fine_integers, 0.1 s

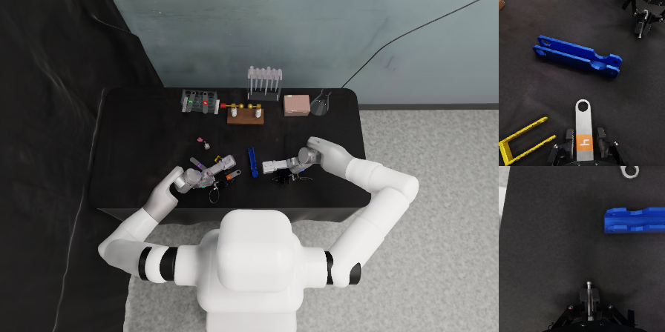R 368 -119 15, -8 42 -90, 98 18 0, 6. L 369 91 16, 33 -55 -77, -86 -51 0, 32. Camera -6 10 1245, 33 -1 -94, 2 -100 1
36773,-11941,1467,-17780,-21306,-3989,553,36932,9064,1604,23184,-13273,8482,3225

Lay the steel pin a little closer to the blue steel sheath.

36791,-11998,1343,-17761,-21365,-3960,0,37031,9080,1802,23174,-13291,8515,3416
